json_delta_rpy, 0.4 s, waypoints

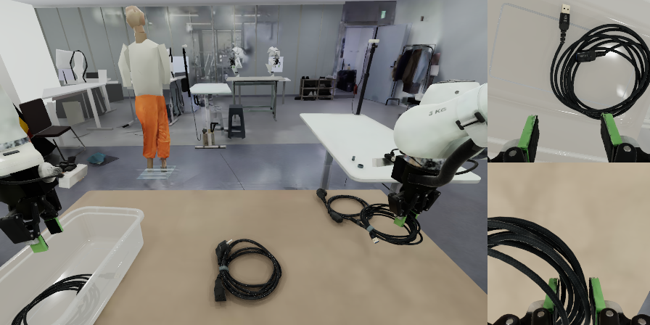R 502 -456 110, 0 0 -100, 25 -97 0, 26. L 399 394 144, -8 -14 -99, -96 -25 11, 55. Camera 25 -32 507, 90 0 -43, 0 -100 0

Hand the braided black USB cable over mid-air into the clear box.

{"right": {"position": {"x": -0.2, "y": 58.1, "z": 10.0}, "rotation": {"roll": 0.3, "pitch": 0.0, "yaw": -2.9}, "grip": 0.00}, "left": {"position": {"x": 3.2, "y": -40.4, "z": 41.7}, "rotation": {"roll": -0.6, "pitch": -3.7, "yaw": -8.1}, "grip": 0.51}}
